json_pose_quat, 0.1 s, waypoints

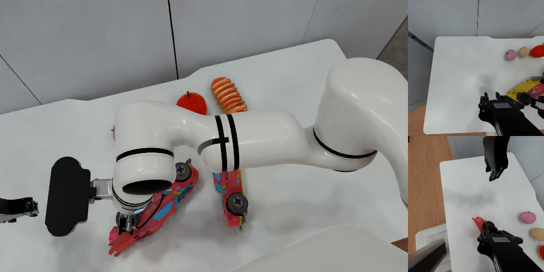R 296 153 144, 10 25 -96, 97 -25 4, 20. L 334 322 188, 17 1 -99, 1 -100 0, 31. Camera 122 48 748, 43 -12 -89, -28 -96 0
{"right": {"position": [0.296, 0.153, 0.144], "rotation": [0.069, -0.781, -0.609, -0.119], "gripper": 0.020}, "left": {"position": [0.334, 0.322, 0.188], "rotation": [0.002, -0.996, -0.003, -0.086], "gripper": 0.031}}

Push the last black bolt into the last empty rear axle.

{"right": {"position": [0.295, 0.154, 0.134], "rotation": [0.073, -0.782, -0.607, -0.124], "gripper": 0.000}, "left": {"position": [0.334, 0.322, 0.187], "rotation": [-0.001, -0.996, 0.002, -0.090], "gripper": 0.033}}
